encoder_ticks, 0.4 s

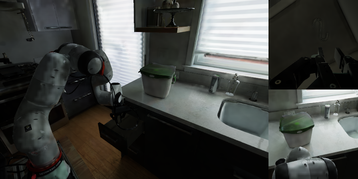R joints -6 33 19 -127 -28 158 -31, 512 149 -166, 1 0 -100, -91 41 -1, 27. Camera 23 -579 557, 61 66 -45, 73 -69 -2
1981,2420,2262,599,1731,3840,1700,27

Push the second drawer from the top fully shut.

1981,2413,2264,594,1735,3836,1696,27
